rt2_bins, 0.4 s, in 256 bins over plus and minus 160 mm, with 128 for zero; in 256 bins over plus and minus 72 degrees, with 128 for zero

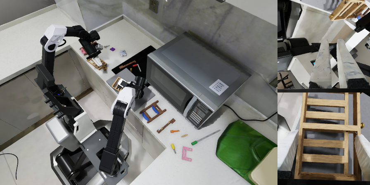R 377 4 57, 2 80 -60, 93 20 30, 84. L 337 214 159, 4 -68 -73, 47 -63 61, 13. Camera 37 -514 989, 35 39 -85, 74 -67 0

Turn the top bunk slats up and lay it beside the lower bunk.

0 121 162 143 129 80 157 146 128 128 128 128 128 128 224
